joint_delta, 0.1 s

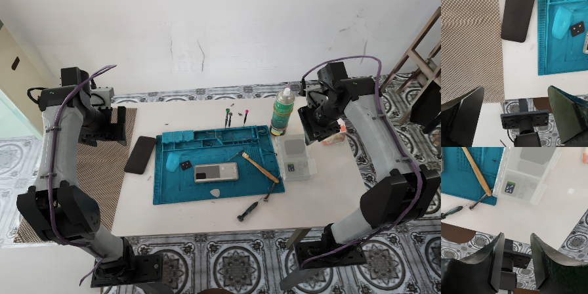R joints 5 86 90 -75 -5 -9, 289 -277 231, 32 11 -94, 26 -96 -2, 36. L joints 6 91 97 -74 6 10, 320 337 244, 38 -5 -92, -8 -100 3, 87. Camera -172 34 906, 56 -3 -83, -8 -100 -1

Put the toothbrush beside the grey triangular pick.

R599555438620520514501 L472599469607486524500
